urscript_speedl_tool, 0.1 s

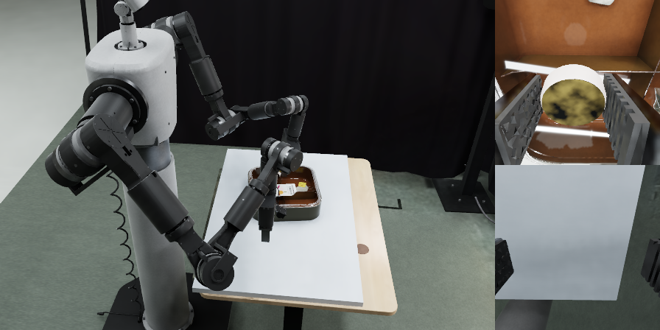R 57 988 1111, -1 100 0, -10 0 -99, 80. L 136 1069 1527, -17 98 -2, 6 -1 -100, 35. Camera 1159, 0 56 83, 100 0 0

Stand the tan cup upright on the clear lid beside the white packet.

speedl(in_tool([0.000, 0.000, 0.000, 0.00, 0.00, 0.00]), a=5) # right
rq_move(0) # right
speedl(in_tool([0.000, 0.000, 0.000, 0.00, 0.00, 0.00]), a=5) # left
rq_move(183) # left
